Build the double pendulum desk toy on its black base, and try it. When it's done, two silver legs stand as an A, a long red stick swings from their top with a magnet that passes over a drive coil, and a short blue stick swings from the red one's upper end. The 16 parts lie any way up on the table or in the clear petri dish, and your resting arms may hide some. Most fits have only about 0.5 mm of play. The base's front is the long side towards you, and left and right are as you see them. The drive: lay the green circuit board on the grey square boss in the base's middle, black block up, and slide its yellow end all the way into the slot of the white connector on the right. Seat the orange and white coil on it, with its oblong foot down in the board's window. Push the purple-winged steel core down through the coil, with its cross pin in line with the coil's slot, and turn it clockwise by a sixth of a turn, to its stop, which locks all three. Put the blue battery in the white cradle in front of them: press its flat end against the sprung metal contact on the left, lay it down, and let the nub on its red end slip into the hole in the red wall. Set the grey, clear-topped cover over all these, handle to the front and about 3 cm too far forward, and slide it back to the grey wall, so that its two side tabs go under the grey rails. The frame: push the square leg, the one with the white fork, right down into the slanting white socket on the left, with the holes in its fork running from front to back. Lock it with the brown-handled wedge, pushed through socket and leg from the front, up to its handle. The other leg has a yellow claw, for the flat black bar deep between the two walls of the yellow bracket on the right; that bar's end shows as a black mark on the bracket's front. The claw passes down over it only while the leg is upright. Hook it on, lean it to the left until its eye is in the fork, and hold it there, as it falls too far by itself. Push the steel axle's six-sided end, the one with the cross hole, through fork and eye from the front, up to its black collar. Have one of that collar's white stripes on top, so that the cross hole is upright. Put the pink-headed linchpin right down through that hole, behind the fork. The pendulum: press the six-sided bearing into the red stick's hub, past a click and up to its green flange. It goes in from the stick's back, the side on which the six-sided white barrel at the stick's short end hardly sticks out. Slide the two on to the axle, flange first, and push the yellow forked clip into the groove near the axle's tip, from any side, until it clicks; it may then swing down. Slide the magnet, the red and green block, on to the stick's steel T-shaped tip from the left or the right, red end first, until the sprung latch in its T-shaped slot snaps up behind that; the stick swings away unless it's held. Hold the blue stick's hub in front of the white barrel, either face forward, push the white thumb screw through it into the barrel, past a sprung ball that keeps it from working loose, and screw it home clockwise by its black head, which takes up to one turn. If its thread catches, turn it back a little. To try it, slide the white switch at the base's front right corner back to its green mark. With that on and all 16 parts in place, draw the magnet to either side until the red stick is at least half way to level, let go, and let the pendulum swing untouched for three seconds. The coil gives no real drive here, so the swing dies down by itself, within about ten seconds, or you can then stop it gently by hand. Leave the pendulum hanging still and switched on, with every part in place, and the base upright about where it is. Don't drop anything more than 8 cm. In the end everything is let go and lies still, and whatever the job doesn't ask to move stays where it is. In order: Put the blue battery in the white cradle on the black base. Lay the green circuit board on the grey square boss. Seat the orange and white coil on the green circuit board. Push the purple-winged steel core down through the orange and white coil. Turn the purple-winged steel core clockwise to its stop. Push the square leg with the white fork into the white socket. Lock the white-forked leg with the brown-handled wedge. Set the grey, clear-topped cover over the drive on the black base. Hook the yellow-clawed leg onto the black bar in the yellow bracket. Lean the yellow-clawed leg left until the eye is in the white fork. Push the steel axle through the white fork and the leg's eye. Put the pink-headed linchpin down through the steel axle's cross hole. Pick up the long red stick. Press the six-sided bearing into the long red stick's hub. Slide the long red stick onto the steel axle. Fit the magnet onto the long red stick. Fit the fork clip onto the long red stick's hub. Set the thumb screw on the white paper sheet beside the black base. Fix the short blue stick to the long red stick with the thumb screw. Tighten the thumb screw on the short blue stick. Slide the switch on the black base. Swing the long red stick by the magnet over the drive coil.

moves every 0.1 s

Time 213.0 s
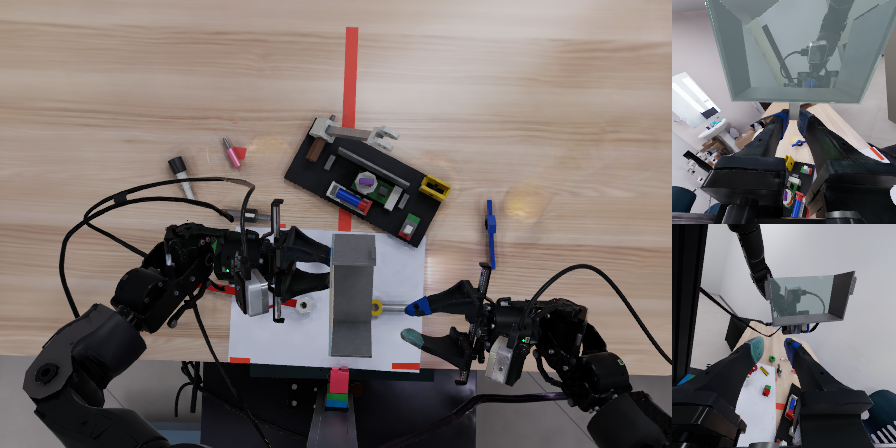C585 R516734243402483504511456589025e586711201 L502731258598484490499549413010e422717224

R513530512487513503540 L499513502491491510490
R514529512487513503525 L500514502490490510490
R514529512487513502513 L500515502489490511490
R515530512487513501500 L500515502489490511490e491491494
